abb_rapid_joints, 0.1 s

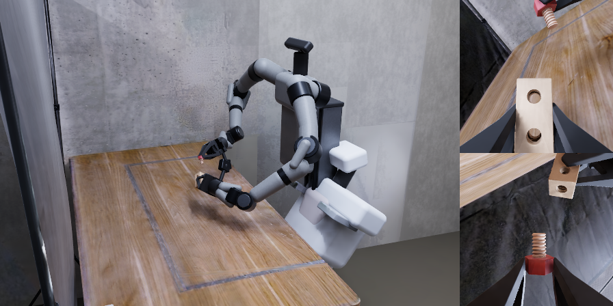R joints -28 59 -78 -124 -119 33 -22, 409 -11 166, 84 52 -16, -39 78 50, 24. L joints -20 46 -43 -75 10 -58 -31, 445 98 107, 28 -96 -8, -79 -18 -58, 29. Camera 892 1711 831, -31 -89 -34, -94 33 0
T_ROB_R: MoveAbsJ [-28.2,59.5,-78.0,-124.4,-118.7,32.6,-22.4], vmax, fine, tool0;
T_ROB_R: g_MoveTo 23.9;
T_ROB_L: MoveAbsJ [-20.4,45.6,-42.6,-75.1,9.7,-58.2,-30.8], vmax, fine, tool0;
T_ROB_L: g_MoveTo 29.2;

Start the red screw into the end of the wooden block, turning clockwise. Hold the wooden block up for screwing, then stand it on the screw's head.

T_ROB_R: MoveAbsJ [-23.4,54.4,-76.3,-120.6,-120.9,37.9,-21.1], vmax, fine, tool0;
T_ROB_R: g_MoveTo 0.0;
T_ROB_L: MoveAbsJ [-17.6,43.6,-39.8,-75.8,7.7,-61.1,-28.1], vmax, fine, tool0;
T_ROB_L: g_MoveTo 0.0;
